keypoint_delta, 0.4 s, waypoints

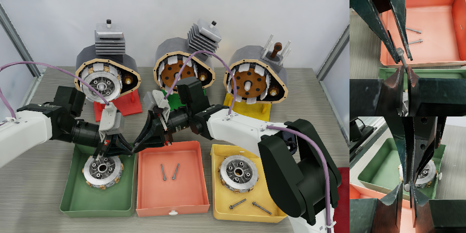R -96 576 340, -92 10 -37, -36 6 93, 9. L -122 591 331, 90 45 2, 1 1 -100, 5. Camera 709, 0 80 60, 100 0 0

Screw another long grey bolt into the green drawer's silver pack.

R501498499495503511502502494 L500499500500500485500500511
